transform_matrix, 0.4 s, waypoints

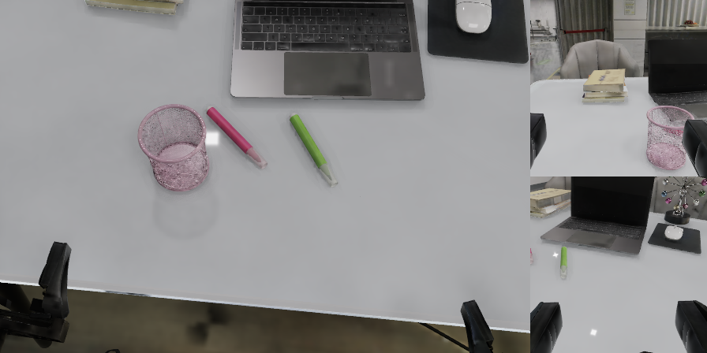R 170 -239 154, 94 27 -21, 29 -96 7, 74. L 180 271 197, 100 -9 2, -9 -99 -6, 89. Camera 8 4 733, 45 3 -89, 7 -100 0
right matrix: 0.183 0.289 0.940 0.170 0.122 -0.955 0.270 -0.239 0.976 0.066 -0.210 0.154; gripper: 0.074
left matrix: -0.028 -0.091 0.995 0.180 -0.054 -0.994 -0.092 0.271 0.998 -0.057 0.023 0.197; gripper: 0.089

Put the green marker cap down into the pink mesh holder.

right matrix: 0.536 0.415 0.735 0.223 0.273 -0.909 0.314 -0.192 0.799 0.033 -0.601 0.156; gripper: 0.042
